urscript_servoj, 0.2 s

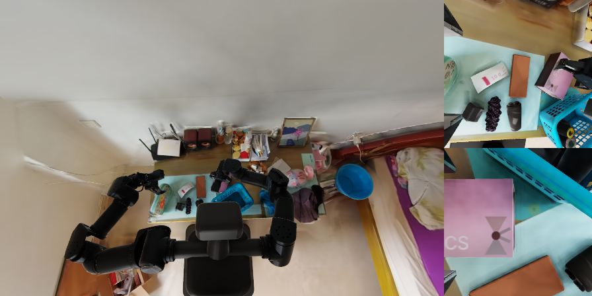R joints -52 -21 88 -79 31 -7 71, 378 -21 71, -8 4 -100, 37 93 1, 105. L joints 28 70 12 -126 13 32 -65, 324 312 240, 8 -49 -87, -99 -17 0, 90. Camera 56 -3 1396, 39 -2 -92, -3 -100 1
servoj([-0.9066, -0.3743, 1.5387, -1.3779, 0.5487, -0.1291, 1.2368]) # right
rq_move(3) # right
servoj([0.4883, 1.2193, 0.2166, -2.2033, 0.2328, 0.5504, -1.1301]) # left
rq_move(40) # left

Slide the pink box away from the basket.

servoj([-0.8941, -0.3661, 1.5513, -1.3408, 0.5588, -0.1441, 1.2092]) # right
rq_move(2) # right
